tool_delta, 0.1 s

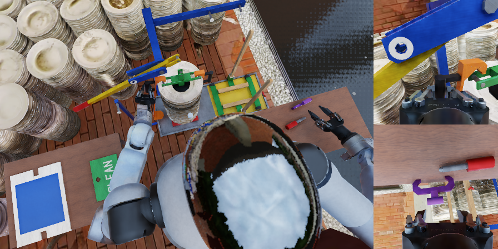R 591 906 287, -40 41 82, -92 -11 -39, 61. L -191 921 420, -3 38 92, 99 17 -3, 21. Camera 1474, 0 97 23, 100 0 0

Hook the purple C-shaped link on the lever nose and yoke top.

R504495502501501494501 L500500500500500500479
